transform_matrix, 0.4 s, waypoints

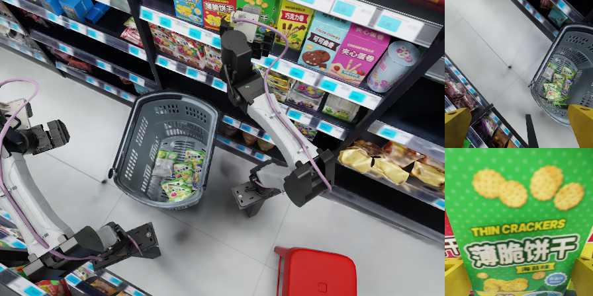R 339 -325 298, 75 -66 -1, -66 -75 1, 87. L 275 294 203, 51 2 -86, -1 -100 -2, 94. Camera -185 -23 865, 36 -15 -92, -39 -92 0
right matrix: 0.015 -0.660 0.751 0.339 0.003 -0.751 -0.660 -0.325 1.000 0.012 -0.009 0.298; gripper: 0.087
left matrix: 0.863 -0.006 0.505 0.275 -0.017 -1.000 0.016 0.294 0.505 -0.022 -0.863 0.203; gripper: 0.094

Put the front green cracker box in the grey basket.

right matrix: 0.019 -0.661 0.750 0.300 0.006 -0.750 -0.661 -0.297 1.000 0.017 -0.011 0.302; gripper: 0.079
